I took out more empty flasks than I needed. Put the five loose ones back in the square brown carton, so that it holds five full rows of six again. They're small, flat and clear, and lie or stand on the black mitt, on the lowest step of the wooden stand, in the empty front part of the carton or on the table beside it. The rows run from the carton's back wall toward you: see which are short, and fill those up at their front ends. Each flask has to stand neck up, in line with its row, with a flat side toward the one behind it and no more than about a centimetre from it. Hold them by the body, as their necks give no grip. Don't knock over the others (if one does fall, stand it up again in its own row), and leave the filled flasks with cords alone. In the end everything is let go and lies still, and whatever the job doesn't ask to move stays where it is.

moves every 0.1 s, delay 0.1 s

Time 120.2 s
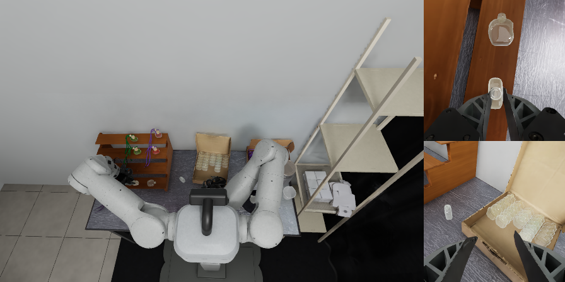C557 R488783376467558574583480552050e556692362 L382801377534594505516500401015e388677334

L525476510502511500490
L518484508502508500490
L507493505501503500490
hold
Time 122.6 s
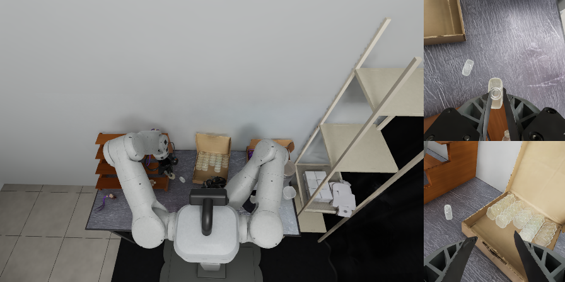C557 R488783376467558574583480552050e556692362 L444790386517596478473483405015e422665352

L621533556513491489490e544542532
L604527532508492490490e536537522
L567517514504495493490e524525513
L528508504501498497490e510512505
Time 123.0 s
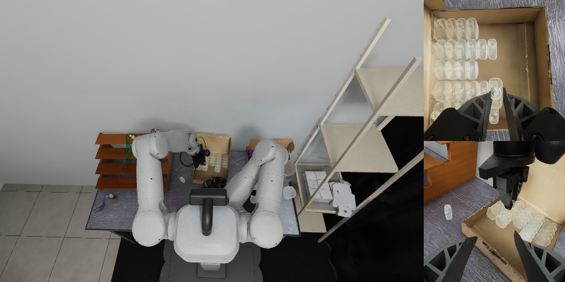C557 R488783376467558574583480552050e556692362 L485800406531595497484502401015e438677363

L505503501
hold
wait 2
L501506502
L503511504
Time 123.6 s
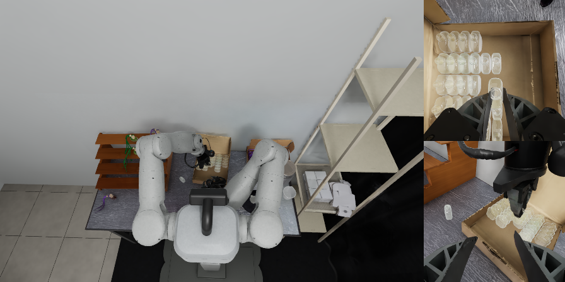C557 R488783376467558574583480552050e556692362 L492802406534594498486503401015e440681364

L504513503500501499490
L504512502
L503511502
L502510502
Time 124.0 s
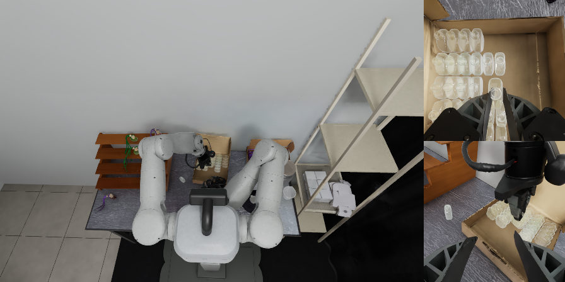C557 R488783376467558574583480552050e556692362 L493806408534594498486503401015e441685365

L502509502
L502509501
L501508501
L501507501
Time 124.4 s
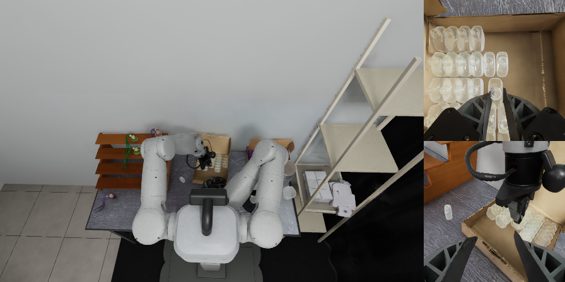C557 R488783376467558574583480552050e556692362 L494810408534594498486503401015e442688366

L501506502
L501505501
L500505501
L499505501
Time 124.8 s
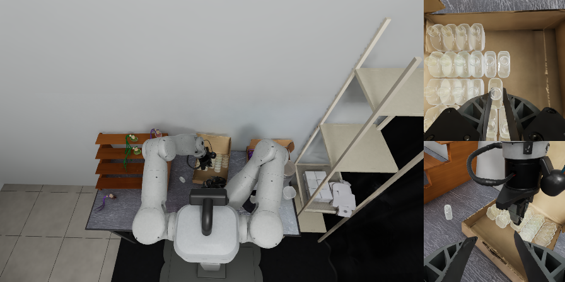C557 R488783376467558574583480552050e556692362 L494812409534594498486503401015e443690366

L500506501
L500506501
L500505501
L500505501
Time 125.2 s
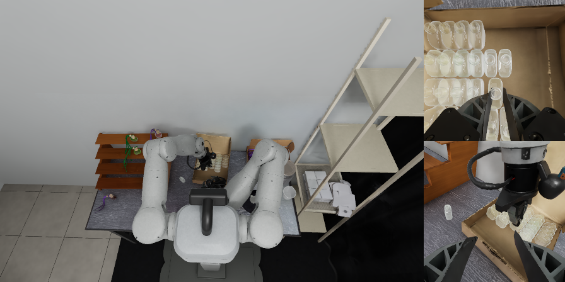C557 R488783376467558574583480552050e556692362 L494813409534594498485503401015e443691367

L500505501
L500506501
L500506501
L500505500
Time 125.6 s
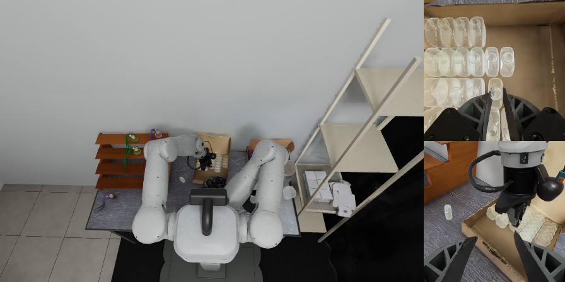C557 R488783376467558574583480552050e556692362 L494816409534594498486503401015e444693367

L500502500
hold
hold
hold
L500501501501501500514
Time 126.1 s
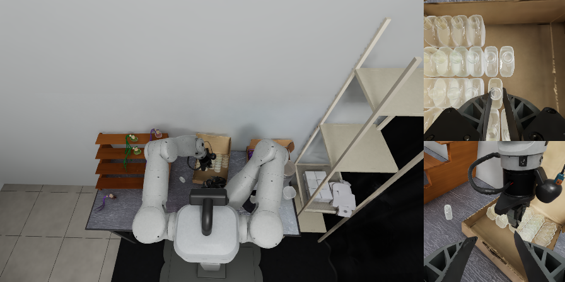C557 R488783376467558574583480552050e556692362 L494816409534594498485503401015e444694367

L500501501501501500509
L499500500500500500506
hold
hold
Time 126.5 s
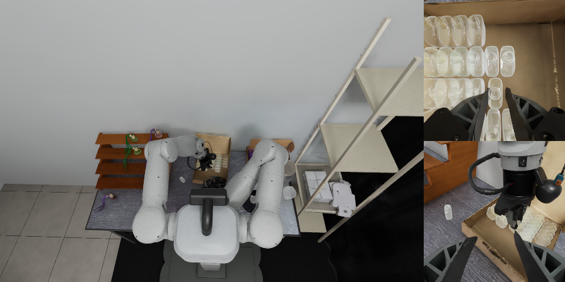C557 R488783376467558574583480552050e556692362 L494816409534594498485504401024e444694367

hold
L500495500
L500490500
L500486501
L500484501
L500482501
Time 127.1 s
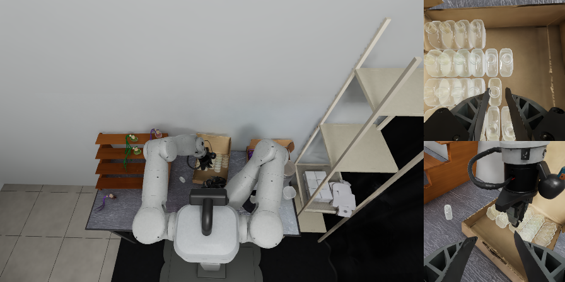C557 R488783376467558574583480552050e556692362 L494814409534594498485504401024e444692367

L500480501
L499476485
L497474469
L483472479500506501500
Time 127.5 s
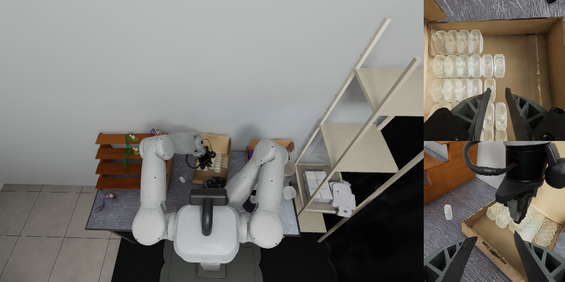C557 R488783376467558574583480552050e556692362 L493806405534594498485503401024e441684365

L469471496501512502500
L476482506502508502500
L492494503
hold
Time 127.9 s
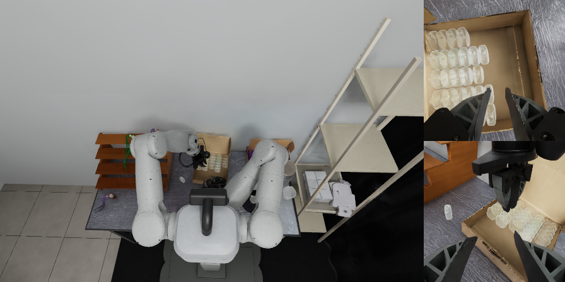C557 R488783376467558574583480552050e556692362 L485797402532595495474504403024e437675362

hold
L492503500501503501500e499500500
L469511498503509503500e497500500
L442520492504517505500e494500499
L424523480502521506500e491500499
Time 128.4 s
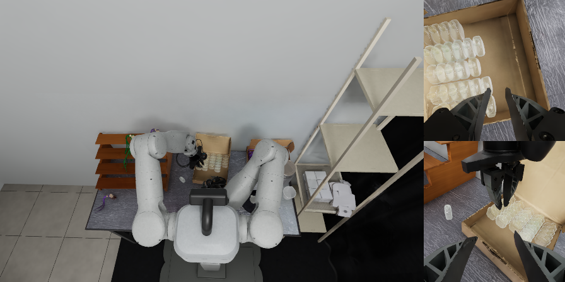C557 R488783376467558574583480552050e556692362 L478800402530595495464506407024e436675361

L421519469498521505500e491499498
L431512464495518504500e492499498
L454505473496511503500e495499498
L481501488498504501500e498499499
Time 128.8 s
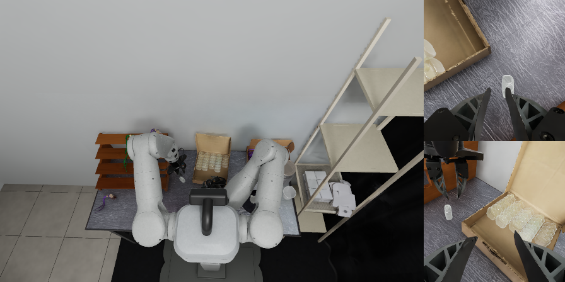C557 R488783376467558574583480552050e556692362 L449807391521597485439501421024e433675361

L496500498
hold
hold
hold
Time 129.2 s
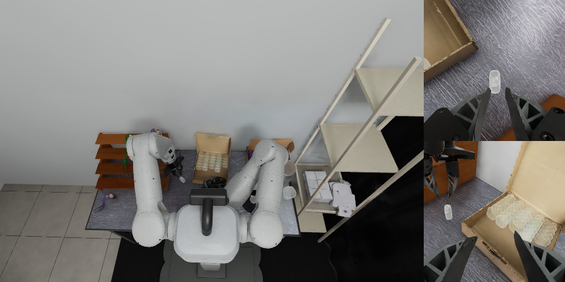C557 R488783376467558574583480552050e556692362 L446807389520597484437500422024e433675361

hold
L501504500500499500512
L502508499500498500512
L502510498500498500507
L503509498
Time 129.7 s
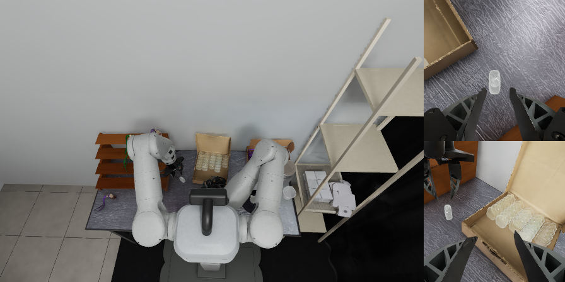C557 R488783376467558574583480552050e556692362 L446809389520597484438500421035e433676361

L503508499
L503507500500499500500
L502505500
L502505500
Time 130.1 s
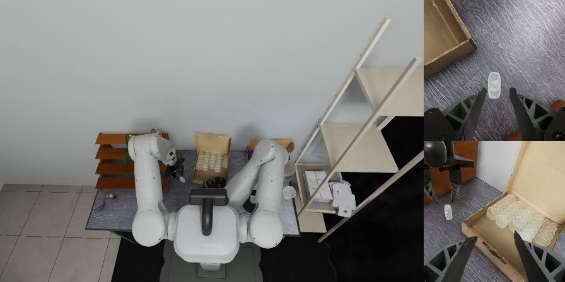C557 R488783376467558574583480552050e556692362 L447812389521597484439500421035e433678362

L502505500
L502505499
L502505499
L502505500
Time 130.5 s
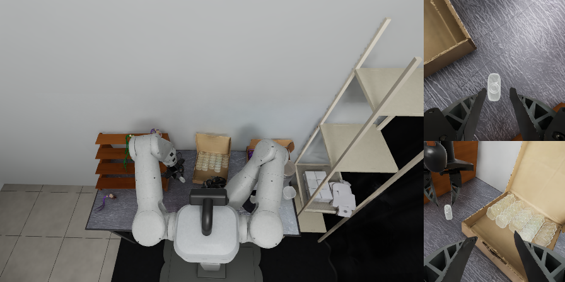C557 R488783376467558574583480552050e556692362 L447814388521596484439500420035e433679363

L503505500
L503505500
L502505499
L502505500
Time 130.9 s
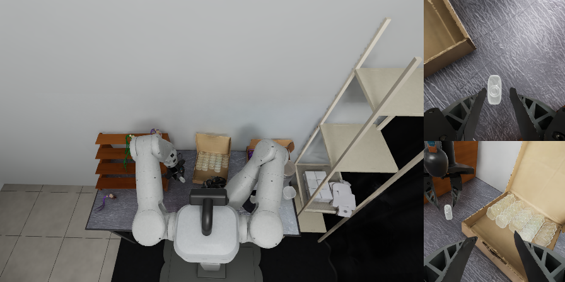C557 R488783376467558574583480552050e556692362 L448815388521596484439500421035e434681363

L502505500
L502505500
L502503500
L502501500
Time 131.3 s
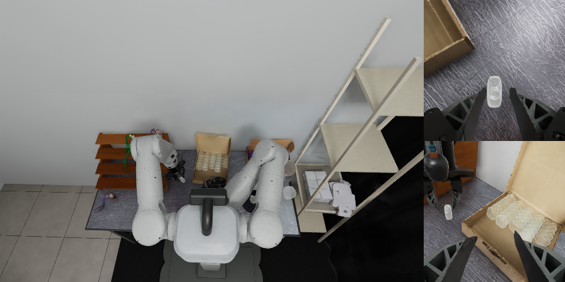C557 R488783376467558574583480552050e556692362 L448817388521596484439500421035e434682364

hold
hold
hold
L501500500500500500472
L501500500500500500472
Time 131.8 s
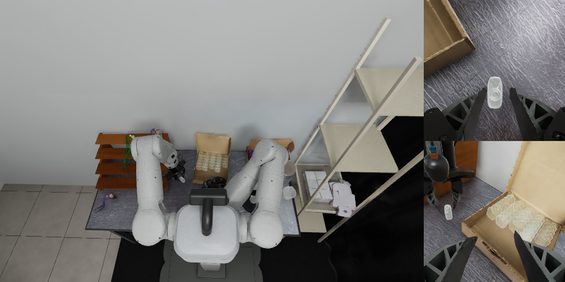C557 R488783376467558574583480552050e556692362 L448817388521597484439500421035e434682364

L500500500500500500483
L500500500500500500493
L500500500500500500493
L500500500500500500493
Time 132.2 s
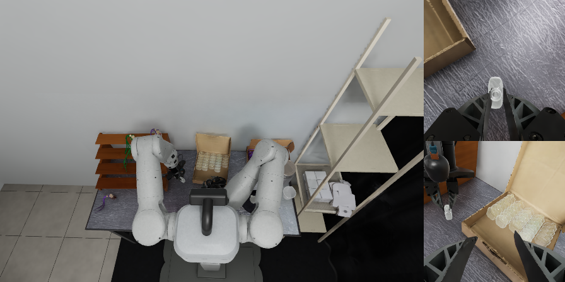C557 R488783376467558574583480552050e556692362 L448817388521597484439500421015e434682364

L504486501500498500490
L509472502500497500490
L519460508501494500490
L527455511502491500490
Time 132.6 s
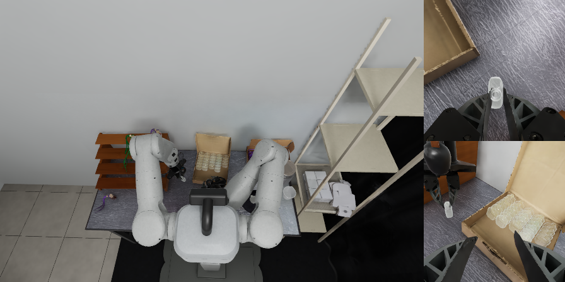C557 R488783376467558574583480552050e556692362 L450813387521596484441499419015e434678363

L531453511502491500490
L530453511502491499490
L530453511502491499490
L529453510502490500490
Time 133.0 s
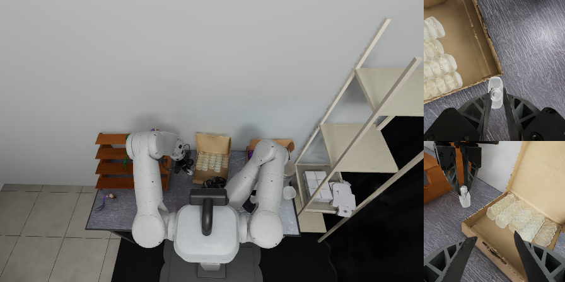C557 R488783376467558574583480552050e556692362 L463793391524597489455501411015e437664356

L518471507501495500490
L506489503
hold
hold
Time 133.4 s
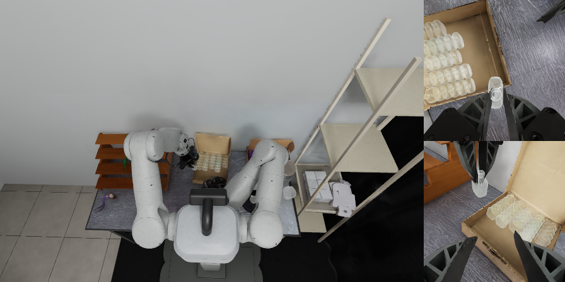C557 R488783376467558574583480552050e556691362 L469784393524597491461501408015e439658351

hold
R507501504500500498500e506496498
R525504515500501493500e518489494
R551509528500502487500e533479487
R576512534498504482500e546472478
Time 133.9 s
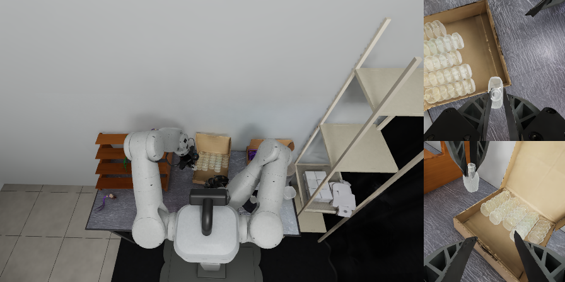C557 R492784377470560574582477553050e559690361 L469784393524597491461501408015e439658351

R598516529493508480500e555469468
R609518514487511483500e560471457
R608521493481514488500e561478448
R595524471477517494500e558488443
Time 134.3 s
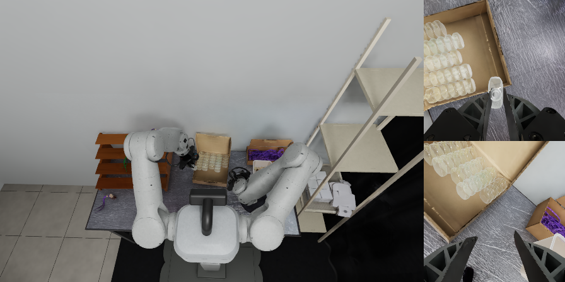C557 R533792384495577564578464550050e582678345 L469784393524597491461501408015e439658351

R571526453474517502500e551498442
R542525443474515508500e542506445
R519519445477513511500e532511453
R502514455482509512500e522512465
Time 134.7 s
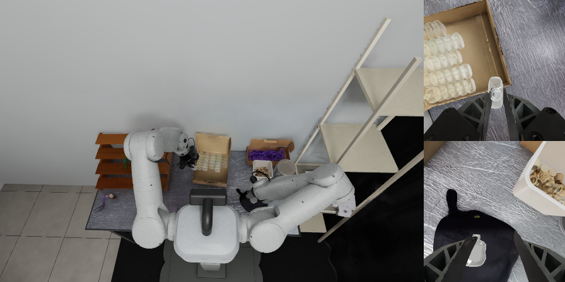C557 R557803363500595531589486543050e601678324 L469784393524597491461501408015e439658351

R497507474490506508500e513509479
R499502490497503503500e505504491
hold
hold
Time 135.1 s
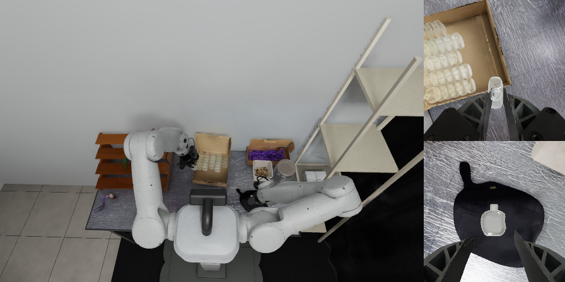C557 R556806353493598519593500537050e606681315 L469784393524597491461501408015e439658351

hold
hold
L504502502e500502502
L514509506501500501490e500509507
L528518509501499501490e500518514
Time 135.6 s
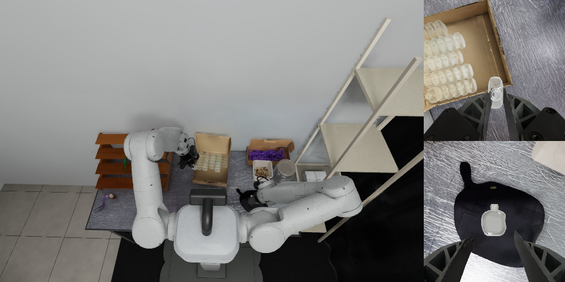C557 R556806353492598519593500537050e606681315 L469784393524597492461502408015e439658352

L542525511501499500490e501528519
L552528512502497499490e501535522
L559528511502494498490e501541522
L560525509501492497490e500544521
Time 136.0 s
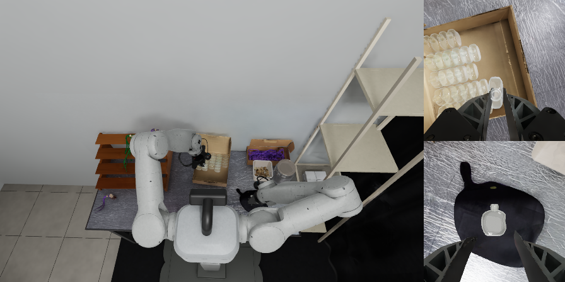C557 R556806353492598519593500537050e606681315 L486793399522597497465505406015e440670359

L556521507500490497490e500545518
L548517506498489497490e500543514
L538513504497489497490e500538510
L526510502498490497490e499530507
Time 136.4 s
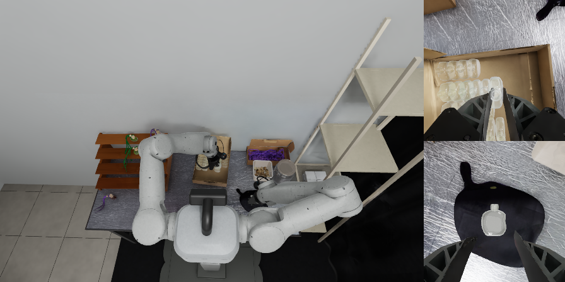C557 R556806353492598519593500537050e606681315 L505799403524597501477507403015e440684365

L516507500498493498490e499519504
L506504499499497499490e500509502
L502502499
L501502498
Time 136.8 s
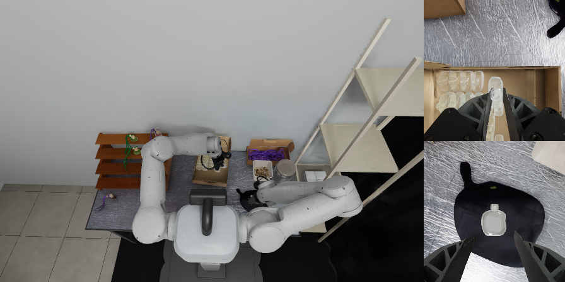C557 R556806353492598519593500537050e606681315 L512801404526596502487505401015e440692367

L501501498
L501501498
L501501498
hold
hold
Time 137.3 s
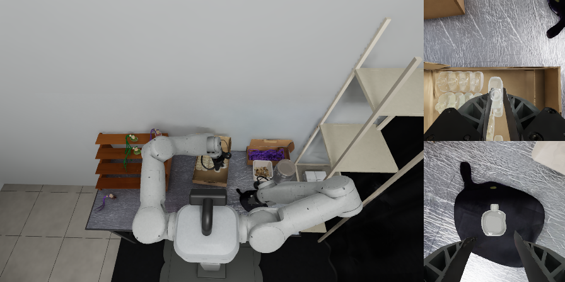C557 R556806353492598519593500537050e606681315 L512802404526596502487505401015e440692367

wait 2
L501506501
L503511502
L504513503500501501490
L504511503
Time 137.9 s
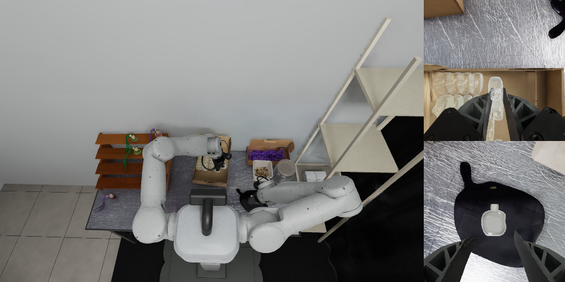C557 R556806353492598519593500537050e606681315 L513804404526596501487505401015e441694367

L503510502
L502510502
L501509502
L501508502
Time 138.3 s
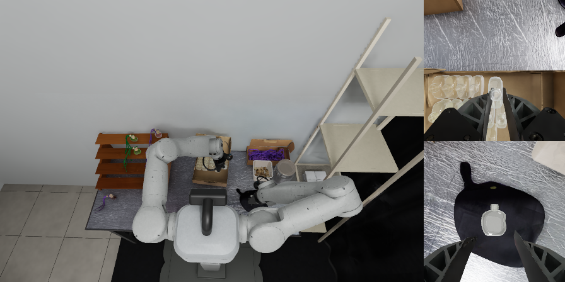C557 R556806353492598519593500537050e606681315 L514808405526597501486505401015e444697367

L501507502
L501507501
L501506501
L500505501
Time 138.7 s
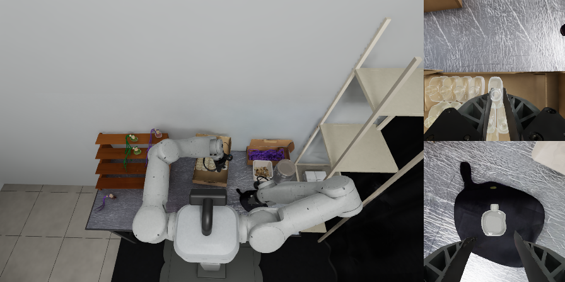C557 R556806353492598519593500537050e606681315 L514811405526597501486505401015e445699368

L500505501
L500505501
L500505501
L500505502
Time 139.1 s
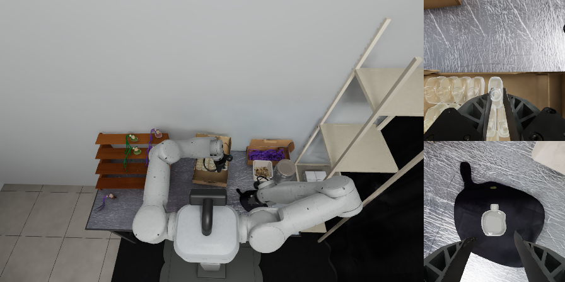C557 R556806353492598519593500537050e606681315 L514812405526597501486505401015e446701368

L500505502
L500505501
L500505501
L500505501
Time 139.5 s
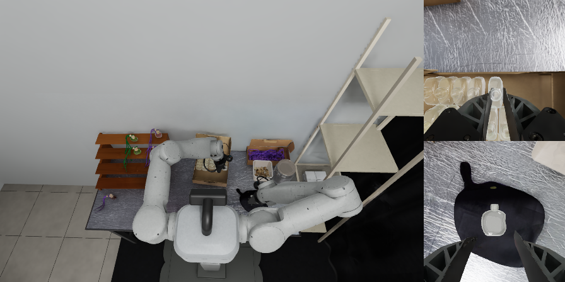C557 R556806353492598519593500537051e606681315 L514814406526597501486505401015e447702368

L500505501
L500504501
L500502500
hold
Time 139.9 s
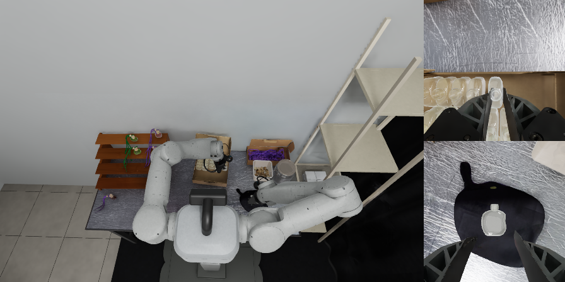C557 R556806353492598519593500537051e606681315 L514816406526597501486505401015e447704368

hold
hold
L500501500500500501514
L500501500500500501509
L500500501500500500506
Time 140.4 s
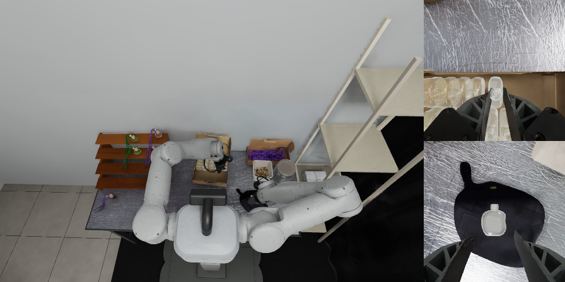C557 R556806353492598519593500537051e606681315 L515816406525597501486505401021e447704368

hold
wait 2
L499495500
L500490500
L501485501
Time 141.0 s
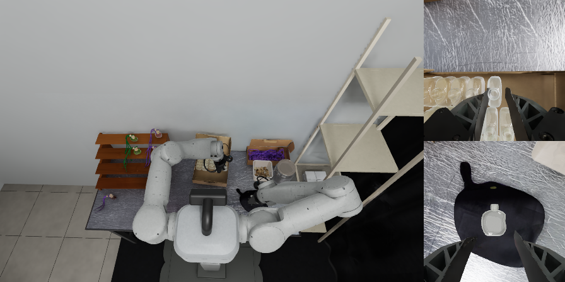C557 R556806353492598519593500537051e606681315 L514815406525597501486505401024e447703368

L501483501
L501481501
L501479501
L499476486
